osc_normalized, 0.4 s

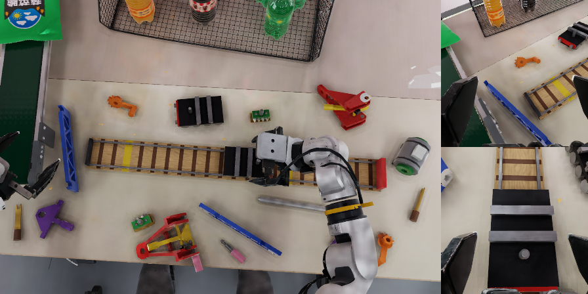R 327 -93 53, 3 70 -71, 100 -5 0, 80. L 299 301 193, 82 -43 -39, -51 -85 -14, 82. Camera 139 -29 850, 26 1 -97, 3 -100 0

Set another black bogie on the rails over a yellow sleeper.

[0.000, 0.000, 0.000, 0.000, 0.000, 0.000, -0.96, 0.000, 0.000, 0.000, 0.000, 0.000, 0.000, -1.00]
